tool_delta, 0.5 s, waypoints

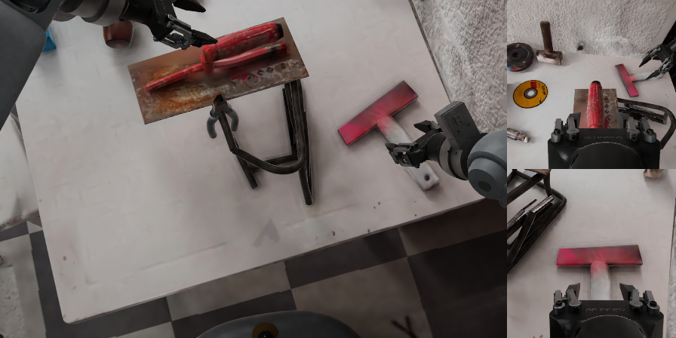R 271 1101 340, -25 87 42, 83 -3 56, 64. L -72 889 454, 64 75 15, 33 -9 -94, 58. Camera 1151, 0 97 24, 100 0 0

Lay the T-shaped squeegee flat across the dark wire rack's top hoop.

R490499532500499500501 L500500500500500500501
